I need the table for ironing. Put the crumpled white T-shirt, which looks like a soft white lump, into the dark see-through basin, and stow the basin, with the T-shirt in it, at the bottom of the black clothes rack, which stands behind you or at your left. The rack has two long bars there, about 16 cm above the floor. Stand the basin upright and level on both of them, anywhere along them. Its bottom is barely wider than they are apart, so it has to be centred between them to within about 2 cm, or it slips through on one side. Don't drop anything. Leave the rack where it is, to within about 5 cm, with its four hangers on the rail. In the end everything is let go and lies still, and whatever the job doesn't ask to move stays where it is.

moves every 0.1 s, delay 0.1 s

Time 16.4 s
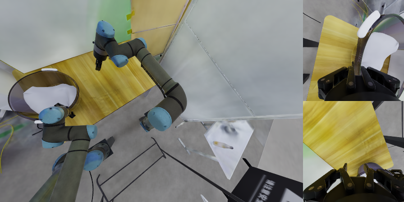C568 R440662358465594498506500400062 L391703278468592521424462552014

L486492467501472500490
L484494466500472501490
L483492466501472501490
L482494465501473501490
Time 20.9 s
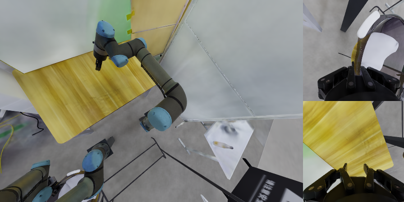C568 R440662358465594498506500400062 L384778128532592479578462450014

L558544465501476500490
L560544467501477499490
L563542471500480500490
L564542473500482499490
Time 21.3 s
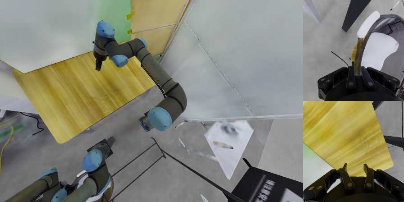C568 R440662358465594498506500400062 L405793115537592489589462475014

L565540473500486500490
L566540474501489500490
L566539472500493500490
L566538472500495499490
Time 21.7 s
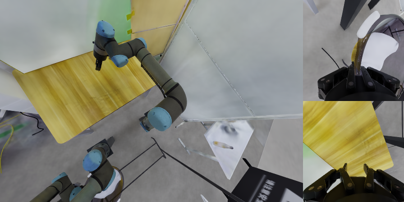C568 R440662358465594498506500400062 L429808105537593495592462489014

L565538470500499499490
L564538470501501500490
L563539467501505500490
L562539466500506500490
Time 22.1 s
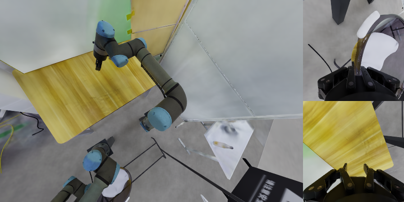C568 R440662358465594498506500400062 L451821093538592495592462488014

L555536467500507500490
L548532470500507500490
L534524477500506500490
L525519483500504500490
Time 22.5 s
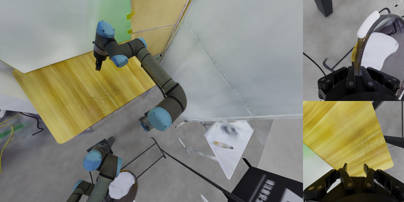C568 R440662358465594498506500400062 L469833082537592491590462480014

L512510492
L506504496
hold
hold
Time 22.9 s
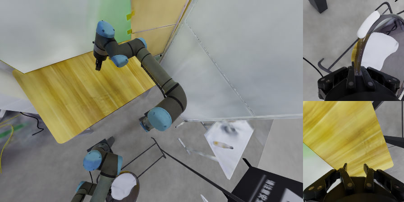C568 R440662358465594498506500400062 L472836079537592491590462479014

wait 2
L499514501501500499490
L498527501501500498490
L497541501
L498543501501500498490
L499542501
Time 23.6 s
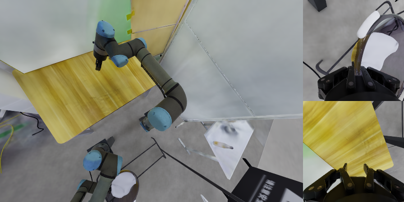C568 R440662358465594498506500400062 L471847080539592492589460479014

L500539501
L500529501
L500521500
L500514501
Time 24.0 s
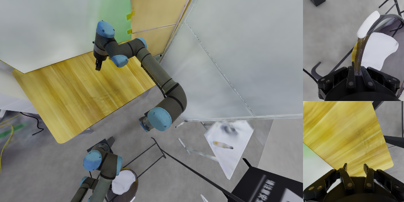C568 R440662358465594498506500400062 L471858080539592493589460478014

L500514501
L500509501500500500532
L500504500500500500532
L500501500500500500532
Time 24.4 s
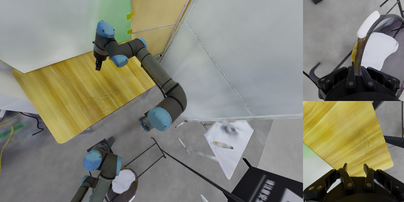C568 R440662358465594498506500400062 L471862080539592492589460478026

L500501500500500500521
L500501500500500500507
hold
hold
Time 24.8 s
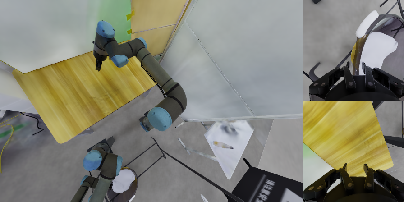C568 R440662358465594498506500400062 L471862080539592492589460478046

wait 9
L495488501
L490477502
L483461503
L480454503
L478449503
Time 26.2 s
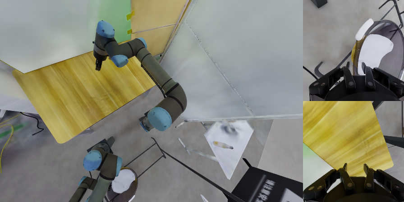C568 R440662358465594498506500400062 L467851081540592493589460478046

L478449503
L481458502
L484466502
L492482501
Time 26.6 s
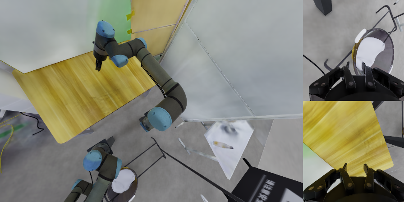C568 R440662358465594498506500400062 L460835082539592493589460478046

L496491500
hold
hold
hold
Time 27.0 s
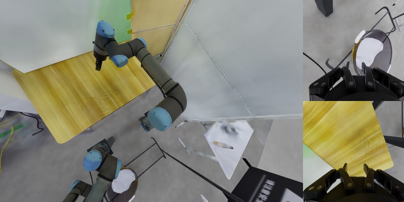C568 R440662358465594498506500400062 L459833082540592493589460478046

hold
hold
hold
hold
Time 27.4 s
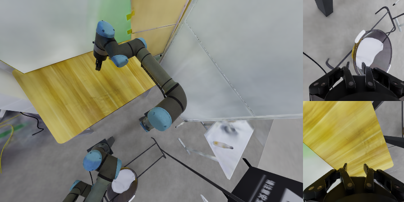C568 R440662358465594498506500400062 L459833082539592492589460478046

hold
hold
hold
hold
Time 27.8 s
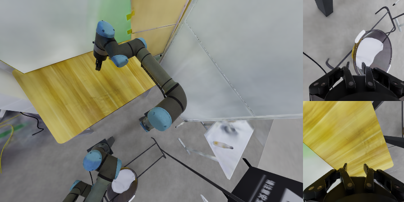C568 R440662358465594498506500400062 L459833082539592492589460478046

hold
hold
hold
hold
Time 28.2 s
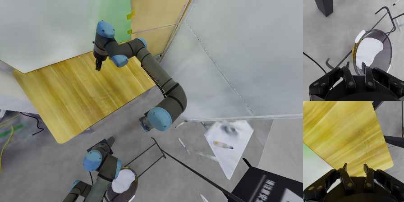C568 R440662358465594498506500400062 L459833082539592492589460478046

done
